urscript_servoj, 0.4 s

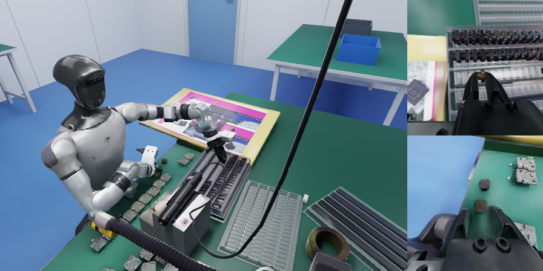R joints -48 -6 73 -13 30 52 15, 90 161 14, -20 74 -64, 97 25 -1, 38. L joints -45 68 -13 19 -70 71 -1, 341 287 72, 53 -11 -84, -5 -99 10, 12. Camera 641 -440 729, -39 72 -57, 88 47 0
servoj([-0.8336, -0.0974, 1.2670, -0.2297, 0.5201, 0.9045, 0.2596]) # right
rq_move(136) # right
servoj([-0.7787, 1.1822, -0.2355, 0.3319, -1.2188, 1.2310, -0.0260]) # left
rq_move(217) # left

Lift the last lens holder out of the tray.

servoj([-0.8516, -0.0881, 1.2058, -0.3160, 0.5593, 1.0151, 0.2459]) # right
servoj([-0.7316, 1.2203, -0.1308, 0.2473, -1.3065, 1.2655, 0.0552]) # left
rq_move(254) # left
